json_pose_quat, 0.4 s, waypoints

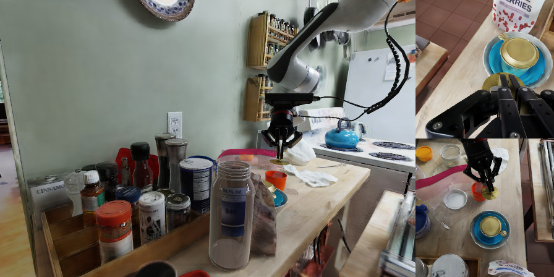R 358 198 149, -36 63 -68, 87 48 -2, 7. Camera 64 763 315, 73 -65 -20, -67 -75 2
{"arm": {"position": [0.358, 0.198, 0.149], "rotation": [0.348, -0.469, -0.788, -0.196], "gripper": 0.007}}

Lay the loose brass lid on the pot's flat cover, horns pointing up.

{"arm": {"position": [0.352, 0.258, 0.144], "rotation": [0.332, -0.481, -0.786, -0.202], "gripper": 0.000}}
